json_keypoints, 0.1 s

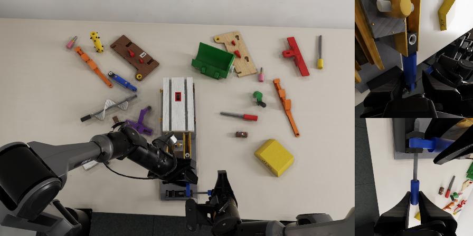R 94 -91 85, 49 -3 -87, 87 7 49, 14. L 125 -6 85, -26 -70 -67, 6 -70 71, 32. Camera -3 12 840, 38 3 -93, 5 -100 -1
{"right": {"points": [35.5, -87.9, 189.6, 79.8, -92.5, 77.0, 108.9, -90.1, 93.3]}, "left": {"points": [155.7, 77.6, 165.1, 126.4, -24.3, 103.3, 123.2, 12.0, 66.5]}}

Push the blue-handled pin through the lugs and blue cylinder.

{"right": {"points": [35.6, -89.8, 188.9, 86.7, -95.2, 80.0, 104.0, -93.7, 89.9]}, "left": {"points": [156.3, 79.3, 166.1, 127.7, -22.9, 104.2, 124.7, 14.3, 66.7]}}
